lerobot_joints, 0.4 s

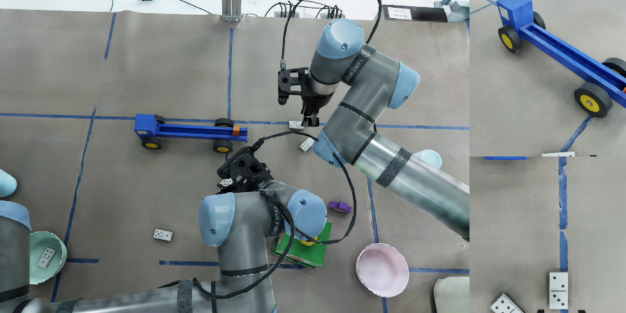R joints 45 -49 74 -81 119 -35, 594 -218 54, 0 -1 -100, 100 -2 0, 35. L joints -14 -152 -75 -68 -70 -126, 404 -15 72, 41 40 -82, 69 -72 0, 57. Camera 195 -22 807, 35 0 -94, 2 -100 1
{"right_j1.pos": 45.1, "right_j2.pos": -49.2, "right_j3.pos": 74.2, "right_j4.pos": -81.0, "right_j5.pos": 119.2, "right_j6.pos": -35.2, "right_grip.pos": 39, "left_j1.pos": -14.1, "left_j2.pos": -152.4, "left_j3.pos": -74.8, "left_j4.pos": -67.9, "left_j5.pos": -70.1, "left_j6.pos": -126.4, "left_grip.pos": 65}

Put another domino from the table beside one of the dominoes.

{"right_j1.pos": 45.1, "right_j2.pos": -49.2, "right_j3.pos": 74.2, "right_j4.pos": -81.0, "right_j5.pos": 119.2, "right_j6.pos": -35.2, "right_grip.pos": 39, "left_j1.pos": -14.1, "left_j2.pos": -152.6, "left_j3.pos": -75.6, "left_j4.pos": -67.2, "left_j5.pos": -70.0, "left_j6.pos": -126.4, "left_grip.pos": 64}
